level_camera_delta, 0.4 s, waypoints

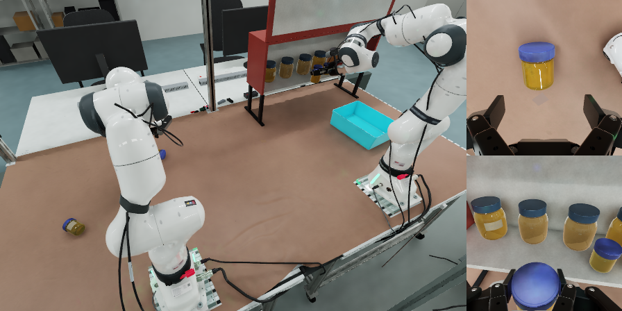R 478 613 1351, -48 48 73, 84 -1 55, 56. L -420 837 975, -14 99 4, -24 1 -97, 88. Camera 950, 0 69 73, 100 -1 0

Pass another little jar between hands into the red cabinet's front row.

R503514621501513502459 L493520517501501505500
